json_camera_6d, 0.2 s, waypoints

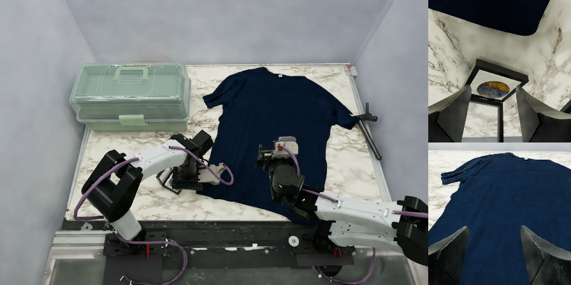R 182 12 884, -2 -83 55, 100 -3 0, 64. L -123 139 992, -1 50 86, -4 86 -50, 52. Camera 961, -1 -49 -87
{"right": {"position": [0.182, 0.012, 0.884], "rotation": [-0.016, -0.554, -0.833, 1.000, -0.030, 0.000], "gripper": 0.064}, "left": {"position": [-0.123, 0.139, 0.992], "rotation": [0.999, 0.036, -0.015, -0.039, 0.863, -0.504], "gripper": 0.052}}

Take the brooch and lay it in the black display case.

{"right": {"position": [0.181, 0.012, 0.884], "rotation": [-0.018, -0.555, -0.832, 1.000, -0.031, -0.001], "gripper": 0.064}, "left": {"position": [-0.112, 0.105, 0.935], "rotation": [0.999, 0.033, -0.019, -0.038, 0.868, -0.496], "gripper": 0.051}}
